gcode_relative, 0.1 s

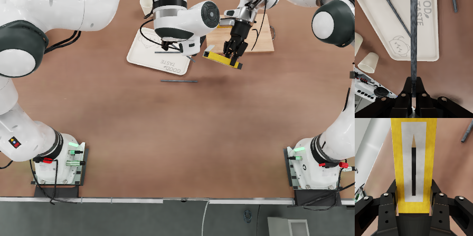R 385 -187 112, -83 29 -48, 56 44 -70, 45. L 413 91 233, 41 42 -81, -87 46 -20, 7. Camera -222 21 1028, 35 2 -94, 2 -100 -1

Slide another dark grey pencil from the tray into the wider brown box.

T1 G91 G1 X0.0 Y0.0 Z0.0 A0.0 B0.0 C0.0 S5.4
T2 G91 G1 X-8.4 Y-0.5 Z9.3 A-0.9 B-1.9 C2.7 S0.3
